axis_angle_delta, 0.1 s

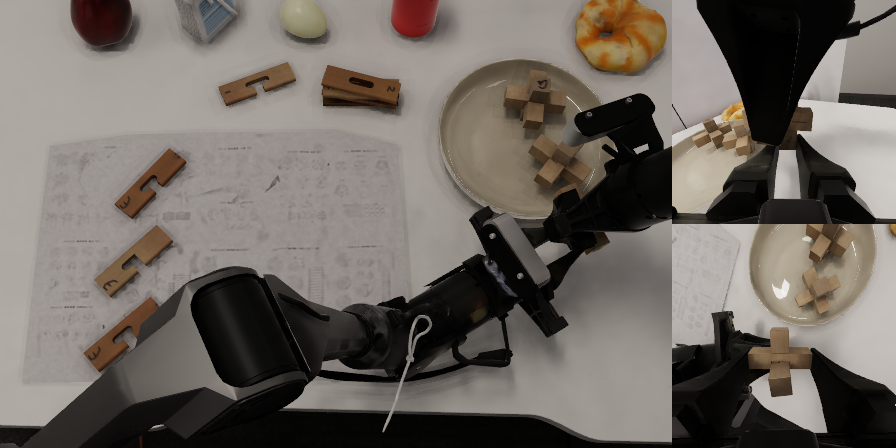R 312 -219 120, 16 24 -96, 43 -89 -15, 69. L 301 -215 77, 56 -82 -12, -83 -55 -9, 19. Camera -1 26 859, 37 0 -93, 4 -100 1

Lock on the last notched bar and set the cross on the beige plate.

right position: -0.2 -0.2 0.1; rotation: 0.00 0.15 -0.99 11.5; gripper: 5.6
left position: -0.1 -0.1 0.2; rotation: -0.79 -0.54 -0.28 1.0; gripper: 0.6
